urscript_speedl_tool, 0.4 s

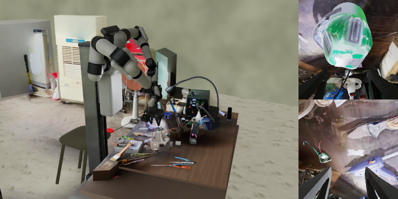R 35 739 1603, 11 98 15, -84 1 54, 48. L 58 691 1888, 25 96 -9, 32 0 95, 59. Camera 823, 0 34 94, 100 0 0

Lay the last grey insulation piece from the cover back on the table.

speedl(in_tool([0.000, 0.000, 0.000, 0.00, 0.00, 0.00]), a=5) # right
rq_move(117) # right
speedl(in_tool([0.002, -0.004, 0.010, 0.02, 0.01, 0.10]), a=5) # left
rq_move(85) # left
